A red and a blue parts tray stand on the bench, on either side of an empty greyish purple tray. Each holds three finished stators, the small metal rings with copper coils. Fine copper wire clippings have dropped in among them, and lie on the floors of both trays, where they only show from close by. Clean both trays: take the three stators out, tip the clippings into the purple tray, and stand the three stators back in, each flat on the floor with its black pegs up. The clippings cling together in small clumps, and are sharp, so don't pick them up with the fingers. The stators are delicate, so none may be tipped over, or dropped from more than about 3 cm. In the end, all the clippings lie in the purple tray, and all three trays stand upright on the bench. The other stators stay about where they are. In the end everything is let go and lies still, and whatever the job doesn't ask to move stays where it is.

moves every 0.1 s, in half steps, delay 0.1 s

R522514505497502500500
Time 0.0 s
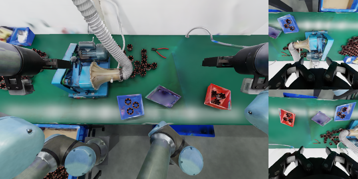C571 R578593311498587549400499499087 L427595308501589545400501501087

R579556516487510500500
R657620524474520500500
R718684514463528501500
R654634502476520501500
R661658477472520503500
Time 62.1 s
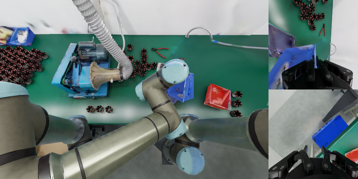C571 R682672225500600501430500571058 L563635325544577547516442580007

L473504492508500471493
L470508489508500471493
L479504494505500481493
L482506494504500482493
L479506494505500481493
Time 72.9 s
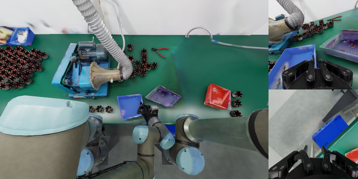C571 R682672225500600501430500571058 L514688289469563571594531514007

L500500500500500500540
L500500500500500500540
L500500500500500500532
L500480500500500500520
L500460500500500500508
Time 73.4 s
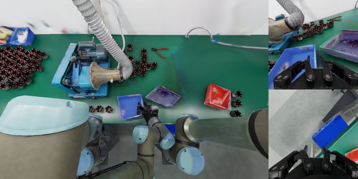C571 R682672225500600501430500571058 L514688289469563571594531514049

L500440500
L500436500
L477438497495488491500
L453442491488476480500
L446464491486472479500
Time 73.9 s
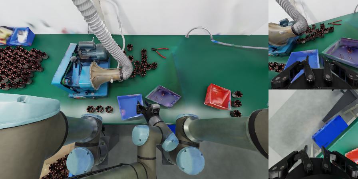C571 R682672225500600501430500571058 L511674289468567567594526519050

L456486491490478484500
L465502496492482488500
L467502494492482488500
L468500495492482488500
L468500492492482488500
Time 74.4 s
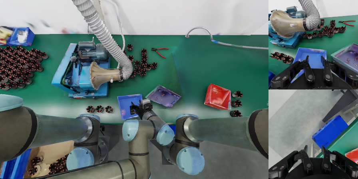C571 R682672225500600501430500571058 L503672287466575557593519531050

L467500494493482487500
L468502495493484487500
L468502495492484488500
L467502494490484487500
L467500494490482487500
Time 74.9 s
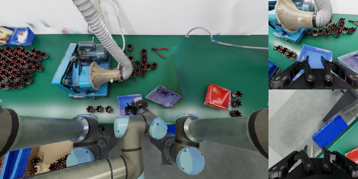C571 R682672225500600501430500571058 L496673286467581547590512543050

L468500495493482487500
L469500494492482488500
L468502492492482488500
L467502494492482488500
L468500495493484487500
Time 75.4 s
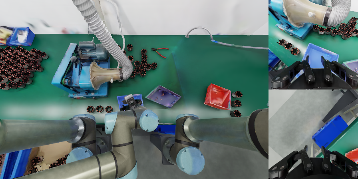C571 R682672225500600501430500571058 L489673284469588537584507554050

L468500495493484487500
L468500492492482488500
L467502494492482488500
L469502494492482488500
L468502495493484487500
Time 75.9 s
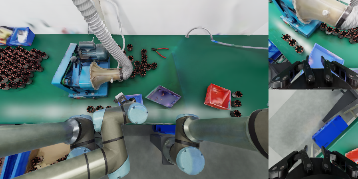C571 R682672225500600501430500571058 L482673283474593527576502565050

L468500492492482488500
L467500494490482487500
L469500494492484488500
L471502495492484488500
L472500493493486489500
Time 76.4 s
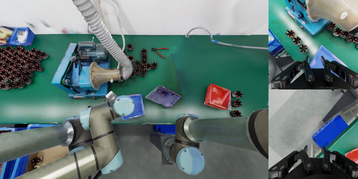C571 R682672225500600501430500571058 L475673282480596518567500574050

L474502495493486489500
L475500496495488491500
L478502495495488491500
L484500498495492493500
L468486492492484488500
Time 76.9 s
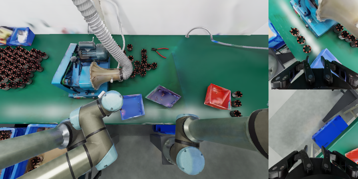C571 R682672225500600501430500571058 L469673281486598511559499581050

L447468489486474482500
L456470491490478484500
L481486498495490493500
hold
hold
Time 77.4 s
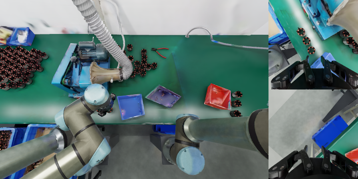C571 R682672225500600501430500571058 L463669279494600504549500587050

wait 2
R498502509499500502500
R494502533497498508500
R489504568494496518500
R481504602489492527500
R467504629482490532500
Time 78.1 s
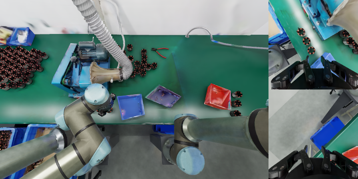C571 R681672233493600498429496570058 L463669279494600504549500587050

R451502650474486533500
R435496663467484532500
R420490666461480530500
R407482663455478525500
R397478656450474519500
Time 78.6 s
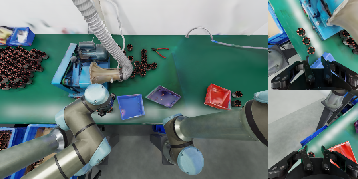C571 R667671267470591473423494563058 L463669279494600504549500587050

R393472645449472510500
R395470629452470506500
R400470610457472499500
R414474590464474497500
R431480565472480493500
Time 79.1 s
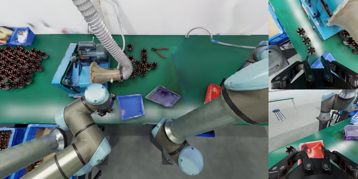C571 R644665297475572435411509544058 L463669280494600504549500587050

R458488541482486496500
R481496518491494498500
R496500505
hold
hold
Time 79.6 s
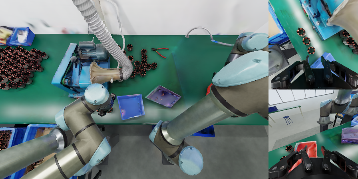C571 R636663304482565426408515536058 L463669280494600504549500587050

hold
R500512500500500500474
R500524500500498500474
R498534499500498500474
R498534499500498500489
R498534499
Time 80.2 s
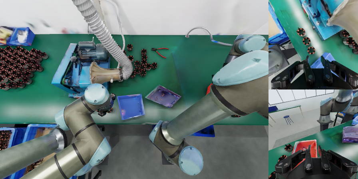C571 R636667304482565426408515535032 L463669280494600504549500587050

R500534500
R500534500
R500532500
R498520499
R498518499
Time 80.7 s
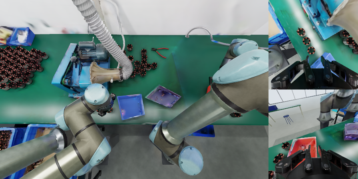C571 R636674304482565426408515535032 L463669280494600504549500587050

R500520500
R499526502
R500522500
R498520499
R498518499
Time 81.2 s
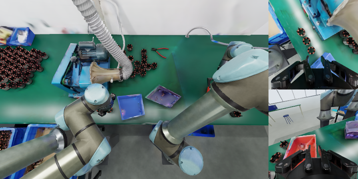C571 R636679304483565426408515535032 L463669280494600504549500587050

R498518499
R500516500
R500514500
R500512500
R498510499
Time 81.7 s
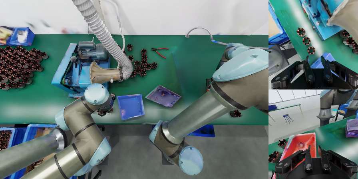C571 R636682304483565426408515535032 L463669280494600504549500587050

R500510500
R500510500
R500510500
R500508500
R498508499
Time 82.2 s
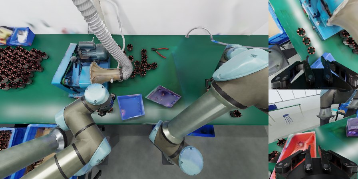C571 R636684304483565426408515535032 L463669280494600504549500587050

R498506499
R498506499
R500506500
R500508500
R500508500
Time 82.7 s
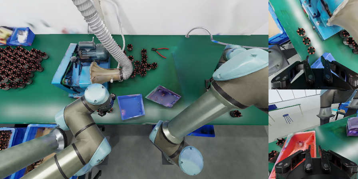C571 R636685304482565426408515535032 L463669280494600504549500587050

R500506500
R498506499
R498506499
R498508499
R500506500
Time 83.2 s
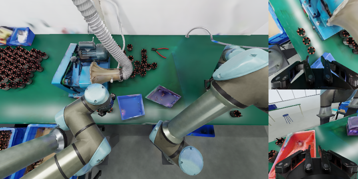C571 R636686304483565426408515535032 L463669280494600504549500587050

hold
hold
hold
hold
R500500500500500500468
R500500500500500500468
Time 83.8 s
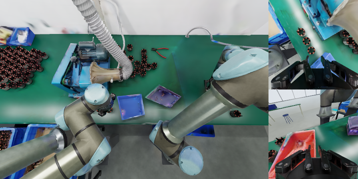C571 R636687304482565426408515535032 L463669280494600504549500587050

R500498500500500500468
R500498500500500500483
R500472500500500500494
R500444500500500500494
R480406509506496505494
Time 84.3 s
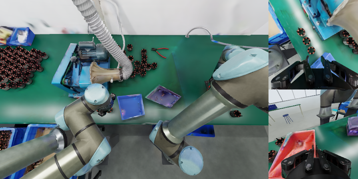C571 R636684304482565426408515535006 L463669280494600504549500587050

R459388516513492510494
R425394530522486517494
R407414536527482521494
R430454527520488516494
R469480511509494507494
